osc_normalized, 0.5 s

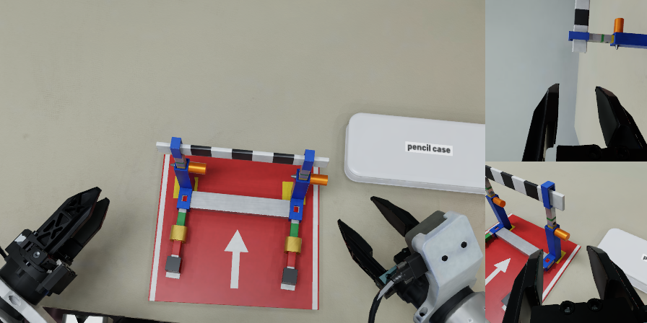R 274 -116 125, 63 71 -31, 74 -67 -1, 40. L 221 154 141, 90 -45 0, 0 1 -100, 35. Camera 99 -29 689, 34 8 -94, 23 -97 0

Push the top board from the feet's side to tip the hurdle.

[-0.004, -0.007, -0.002, -0.004, 0.004, 0.001, 0.03, 0.000, 0.000, 0.000, 0.000, 0.000, 0.000, 0.16]
